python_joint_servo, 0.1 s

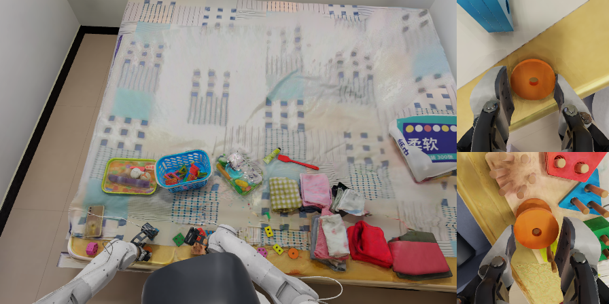R joints -75 -80 38 -77 -75 -15 67, 327 20 61, 12 24 -96, 89 -46 0, 42. L joints 72 -49 -25 -66 48 -12 -29, 333 305 12, 21 -19 -96, -65 -76 1, 43. Camera 55 -38 1428, 47 -3 -88, -6 -100 0
right.servo_j([-1.317, -1.389, 0.670, -1.337, -1.312, -0.257, 1.166])
right.gripper.move(0.042)
left.servo_j([1.260, -0.851, -0.443, -1.158, 0.838, -0.205, -0.509])
left.gripper.move(0.043)

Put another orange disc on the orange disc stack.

right.servo_j([-1.314, -1.395, 0.666, -1.308, -1.320, -0.260, 1.141])
right.gripper.move(0.035)
left.gripper.move(0.037)
